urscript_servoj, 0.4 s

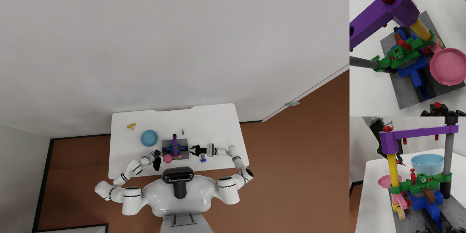R joints 8 92 61 54 128 -66 62, 262 -133 93, 19 86 -48, 97 -24 -5, 24. L joints -6 -87 129 125 -34 -63 57, 258 133 124, 35 -35 -87, -82 33 -46, 10. Camera 74 11 1396, 36 -2 -93, -10 -100 -1
servoj([0.1423, 1.5991, 1.0697, 0.9397, 2.2262, -1.1539, 1.0841]) # right
rq_move(151) # right
servoj([-0.1072, -1.5115, 2.2550, 2.1889, -0.5895, -1.1002, 0.9900]) # left
rq_move(209) # left

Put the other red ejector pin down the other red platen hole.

rq_move(149) # right
servoj([-0.0690, -1.4805, 2.1559, 2.1039, -0.8901, -0.9118, 0.9978]) # left
rq_move(255) # left
